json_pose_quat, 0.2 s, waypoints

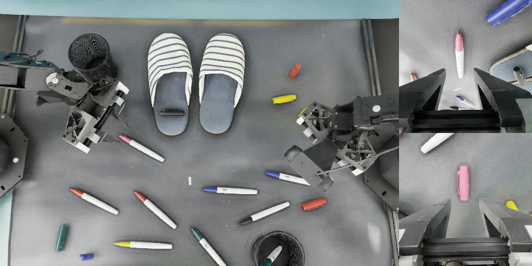R 25 -270 65, 1 -1 -100, 71 71 0, 33. L 53 158 61, -20 -38 -90, 88 -48 1, 31. Camera -159 -21 784, 28 1 -96, 2 -100 -1
{"right": {"position": [0.025, -0.270, 0.065], "rotation": [0.004, 0.382, 0.924, -0.002], "gripper": 0.033}, "left": {"position": [0.053, 0.158, 0.061], "rotation": [0.117, 0.839, 0.496, -0.189], "gripper": 0.031}}

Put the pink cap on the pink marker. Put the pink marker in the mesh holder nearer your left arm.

{"right": {"position": [0.023, -0.270, 0.042], "rotation": [0.004, 0.385, 0.923, -0.003]}, "left": {"position": [0.046, 0.148, 0.039], "rotation": [0.117, 0.842, 0.494, -0.185], "gripper": 0.032}}
